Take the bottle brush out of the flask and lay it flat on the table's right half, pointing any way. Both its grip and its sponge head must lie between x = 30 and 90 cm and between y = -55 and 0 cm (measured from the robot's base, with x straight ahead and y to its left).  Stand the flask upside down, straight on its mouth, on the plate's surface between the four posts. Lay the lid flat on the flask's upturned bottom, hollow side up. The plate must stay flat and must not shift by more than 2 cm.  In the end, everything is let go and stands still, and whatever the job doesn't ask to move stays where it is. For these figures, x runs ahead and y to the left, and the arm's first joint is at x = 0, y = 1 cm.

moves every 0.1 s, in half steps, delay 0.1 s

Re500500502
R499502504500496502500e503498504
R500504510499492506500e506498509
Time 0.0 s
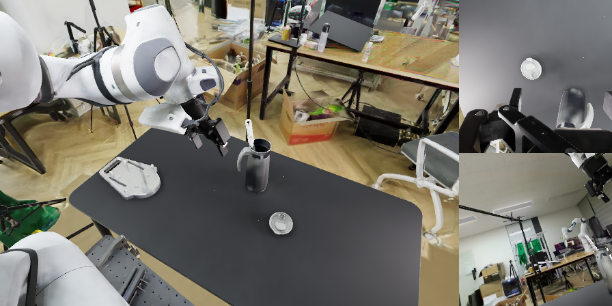C544 R490619373532594493425530559084e420527272

R499508516498488511500e511496516
R499510525499482515500e515494525
R501510535500478518500e521492532
R505510542501472522500e527490541
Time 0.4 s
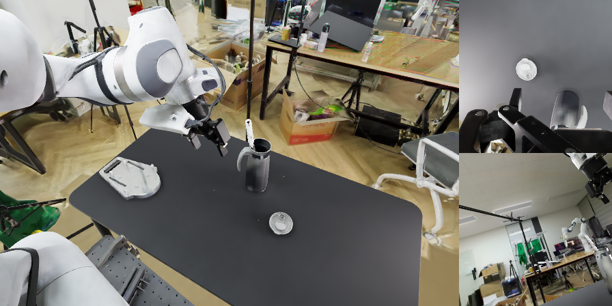C544 R489621375529595493421528554084e421527273

R508512549501468524500e533490548
R509514555501466526500e538490553
R513516561504462528500e545490558
R514516567506460529500e550492561
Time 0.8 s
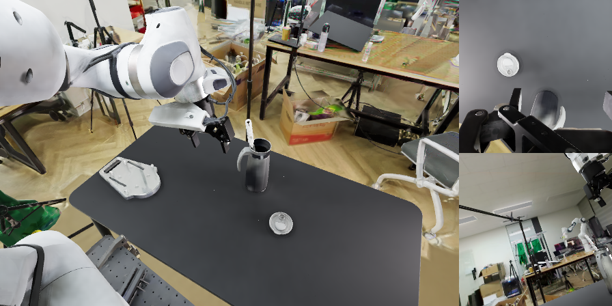C544 R489623380520598497411519541084e425526278

R519516570508458529500e554494562
R521516573512456530500e556496564
R526516576516454529500e561498565
R531516579518452527500e564500564
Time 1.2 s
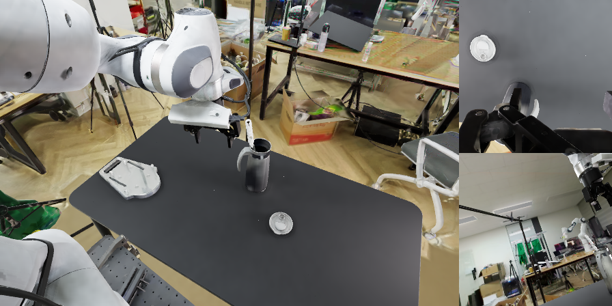C544 R490626388506600504403505522084e431525285

R535516581522452526500e569504565
R538516582525452523500e570506563
R544516583529454521500e572510561
R550516582530456518500e573512558
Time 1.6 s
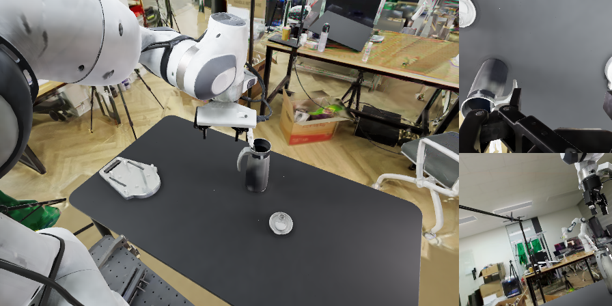C544 R494629398492599513400492498084e439525293

R555516578532456516500e575516556
R559516576535458513500e575518554
R561516575537460511500e574522550
R562516573536464507500e573524546
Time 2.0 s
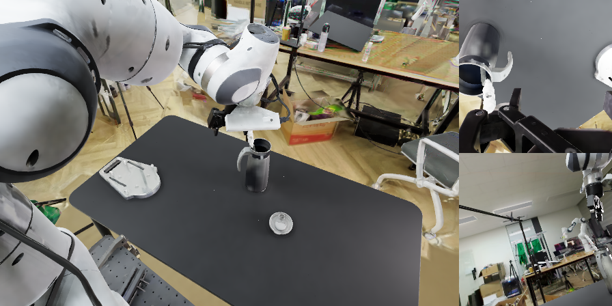C544 R501632407480595525404487476084e448527300

R565514568538466504500e574526542
R566514564537470502500e571526536
R566512560537472500500e568528533
R564512554535476499500e563528530
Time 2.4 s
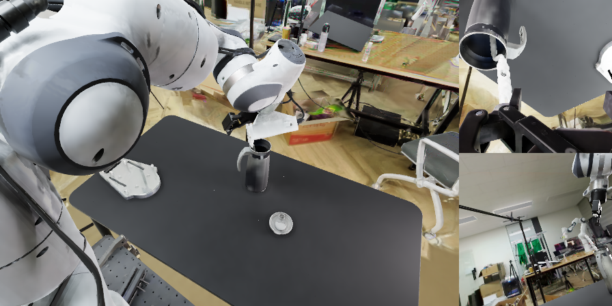C544 R509635415473589537410490458084e457530305

R562510551534478497500e559528527
R559510547532482495500e554526522
R556508542529484494500e549524518
R548506535525486495500e542522516
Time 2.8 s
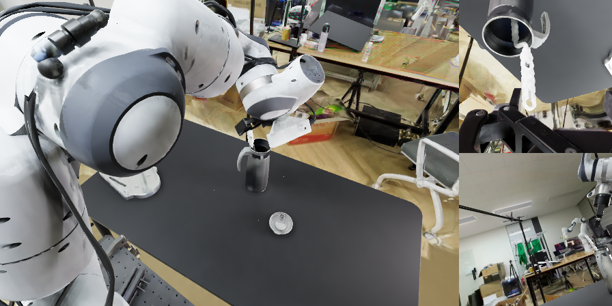C544 R517637420470583547414498448084e464533308

R541504530522490496500e537520513
R534502526518492496500e529516510
R525498521514494497500e522512508
R518496519510496498500e515508505
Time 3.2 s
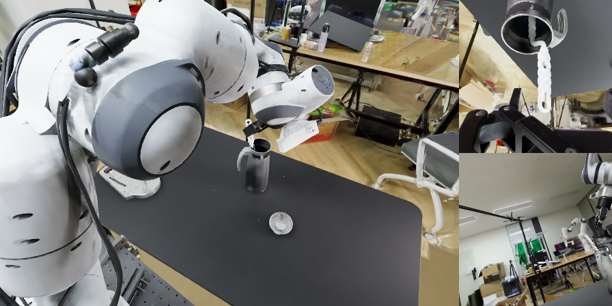C544 R522639422469580552417505444084e469535310

R513494516508498498500
R511492514506500499500
R509494512506500501500
R508494511
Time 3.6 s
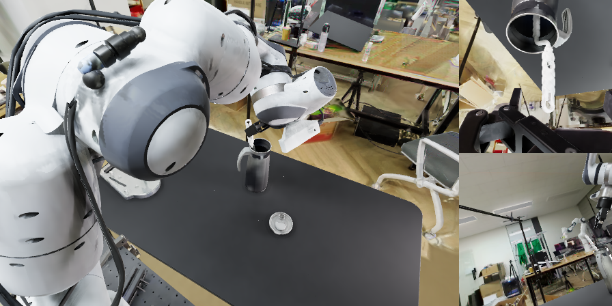C544 R523639423469579553418506443084e470536310

R508496509
R505498505
R503500504
hold
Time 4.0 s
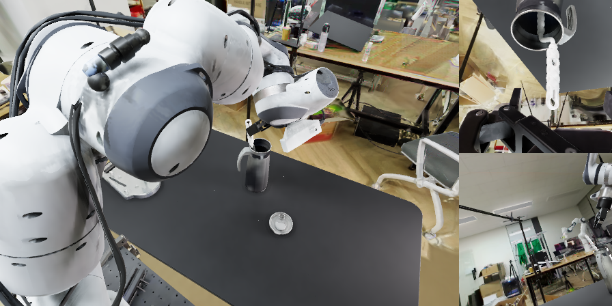C544 R524638424469578554418507443084e470536310

hold
hold
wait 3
R491522514497500496480
R480544531495500495480
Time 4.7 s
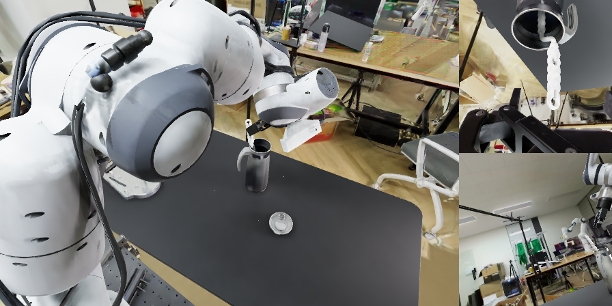C544 R524638425469578555418507443083e471536311

R474560542495500495483
R475556536493500495492
R480552533493500495480
R487542527493502495480
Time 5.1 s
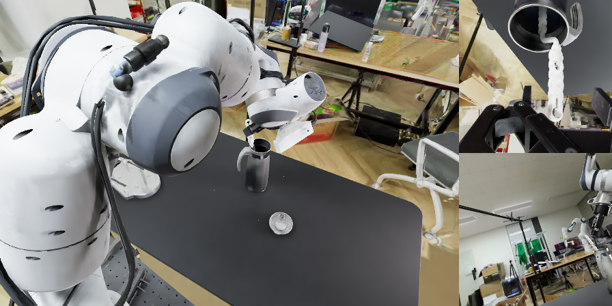C544 R521645430470579554418509443063e472538314

R491536524493502495483
R492532522493502495492
R493528518491502498500
R495524515491500498500
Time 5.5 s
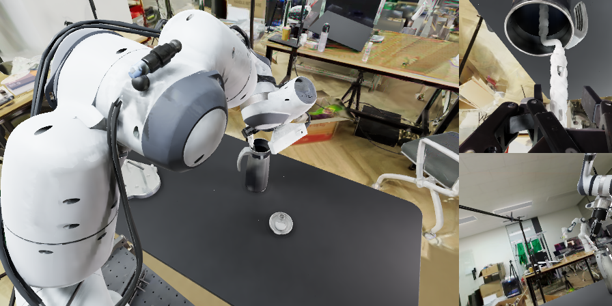C544 R519650433472580554418509443044e474541317

R497522513493500497500
R499520513493500495500
R496522511493502495500
R496520511493502495500
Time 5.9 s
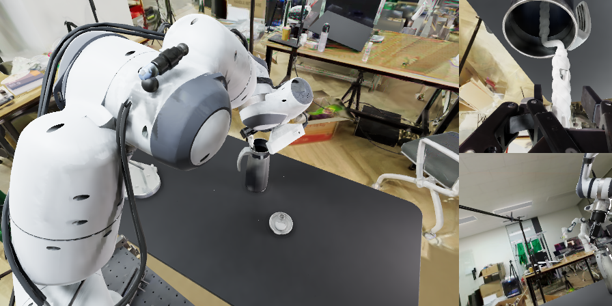C544 R518652435472580553418509443044e475542319

R497516507493502497500
R499510504493500497500
R502506502493500497500
R502506500493500497500
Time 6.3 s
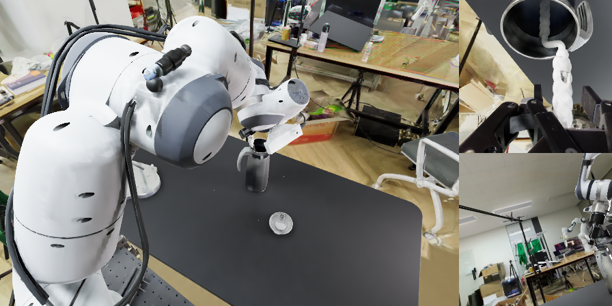C544 R517654436472581553418509443044e475543320

R502506500494500499500
R502506498
R500506500
hold
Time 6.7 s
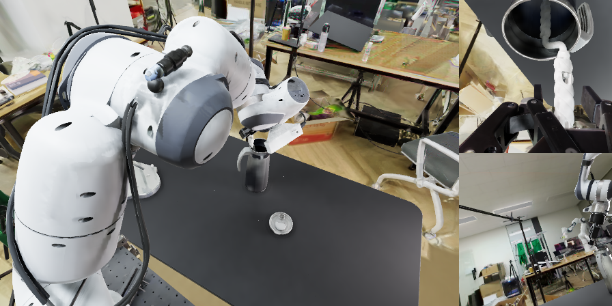C544 R517654436473581551418509443044e475543320

hold
hold
hold
hold
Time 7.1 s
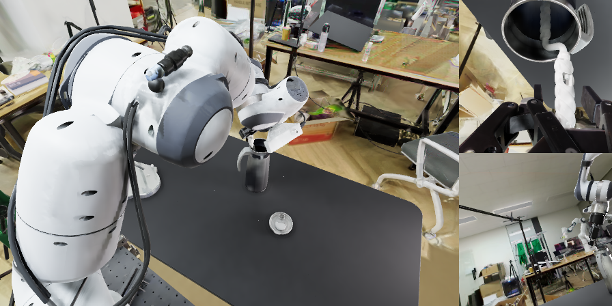C544 R517655437473582550418508443044e475543321

hold
hold
hold
R498498498500500500460
R500496498500500500460
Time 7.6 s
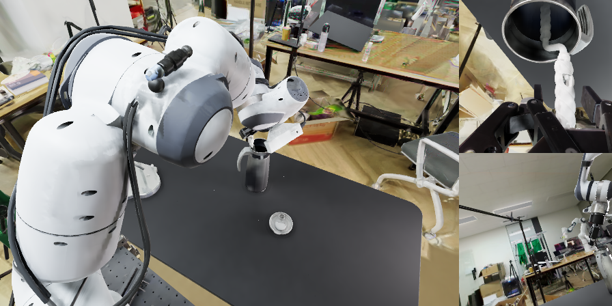C544 R517655437473582550418508443043e475543321

R500496498500500500460
R500496498500500500468
R500498498500500500477
R500498498500500500478
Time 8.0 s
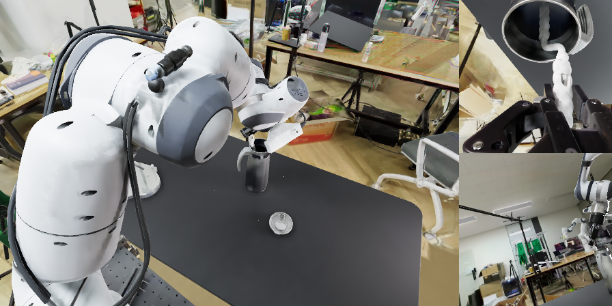C544 R517655437473582550418508443022e475543321

R500498498500500500478
hold
R515466485511500512490
R531434473521500522490
R545400462529500533490
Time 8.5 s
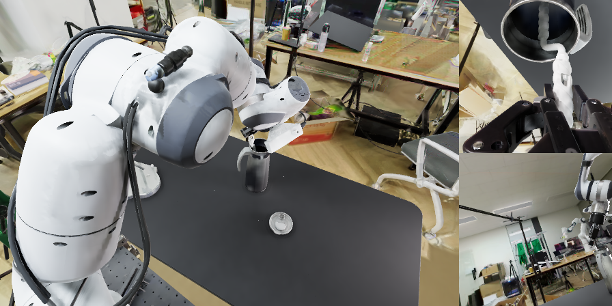C544 R518654436471581551418506443022e475543319

R555378458536500537490
R544360466533500532490
R530352479529500523490
R510346498521500512490
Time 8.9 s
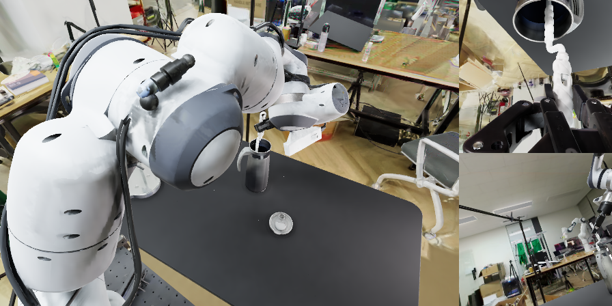C544 R526638428458568560417499444022e478541312

R494340509513500505490
R486338513509502502490
R488338511505502503490
R493342504
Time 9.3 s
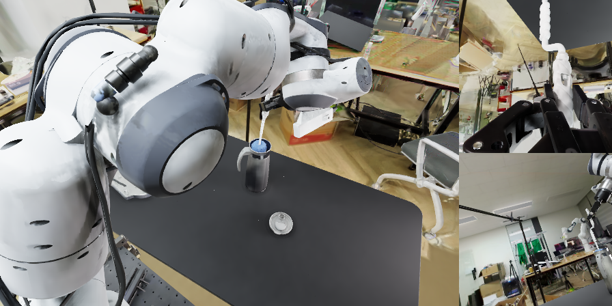C544 R527615429456563564418500443022e474537308

R500348498500502500490
R510372488488502490490
R516392480474502481490
R521410475464502475490
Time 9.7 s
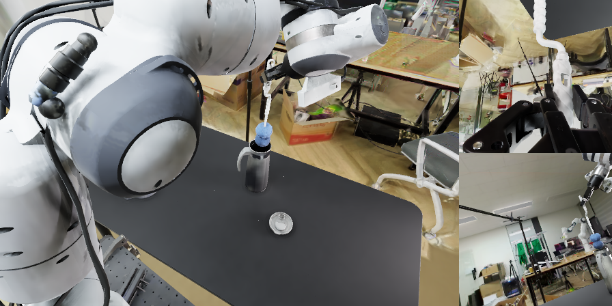C544 R527593428457565562418500443022e469533305

R522420477462502473490
R518446490474502481490
R515472501486502491490
R511494506
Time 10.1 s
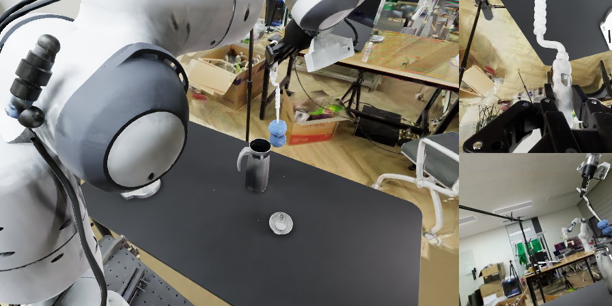C544 R528581423466580550417500444022e466532305

R512504508
R510506510
R509504512
R507502513
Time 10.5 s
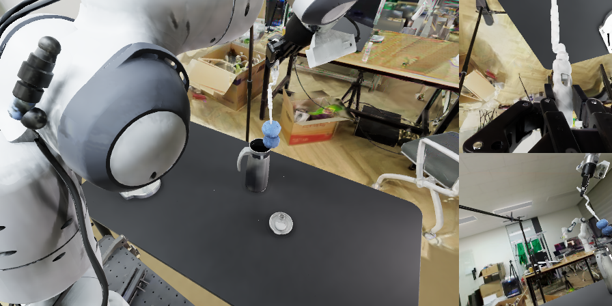C544 R529581423467581548417499444022e467533305

R504500509
R501498506
hold
hold
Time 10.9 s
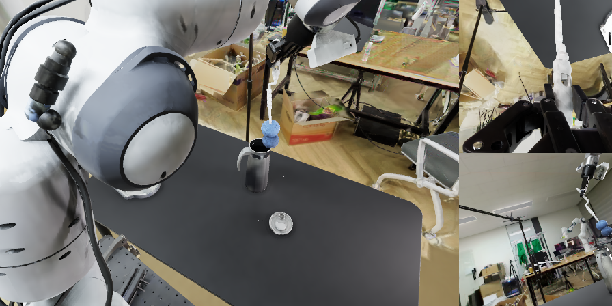C544 R530581424467581549417499444022e468533306

hold
hold
R498504498e498498498
R500508502501506506490e500500500
R501518506501514514490e504502501
